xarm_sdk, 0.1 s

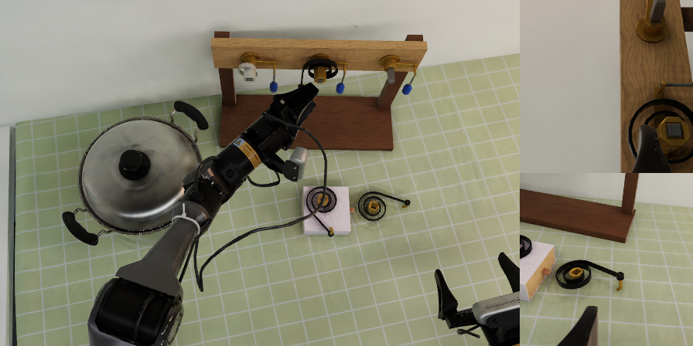R 172 -289 153, 94 5 -34, 9 -99 8, 100. L 481 -69 229, 56 -83 1, 1 -1 -100, 41. Camera 95 74 987, 33 -5 -94, -15 -99 0
right.set_servo_cartesian([171.6, -288.9, 152.7, 166.9, -69.3, 17.3])
right.set_gripper_position(850)
left.set_servo_cartesian([481.2, -69.0, 229.1, -89.3, -0.1, -145.7])
left.set_gripper_position(347)

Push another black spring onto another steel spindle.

right.set_servo_cartesian([171.6, -288.9, 152.7, 166.8, -69.3, 17.4])
left.set_servo_cartesian([468.5, -72.6, 215.5, -93.9, -7.7, -141.8])
left.set_gripper_position(346)
